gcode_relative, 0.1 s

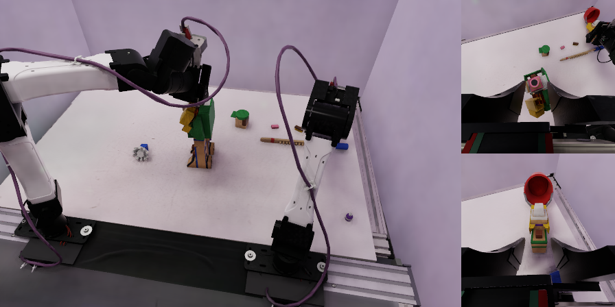R 533 -438 46, 88 -29 -37, -31 -95 0, 60. L 326 -26 263, 85 -25 -46, -29 -96 -2, 50. Camera -346 -219 727, 70 11 -71, 15 -99 0

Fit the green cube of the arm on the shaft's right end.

T1 G91 G1 X0.0 Y0.0 Z0.0 A0.0 B0.0 C0.0 S60.4
T2 G91 G1 X0.0 Y0.0 Z0.0 A0.0 B0.0 C0.0 S49.6
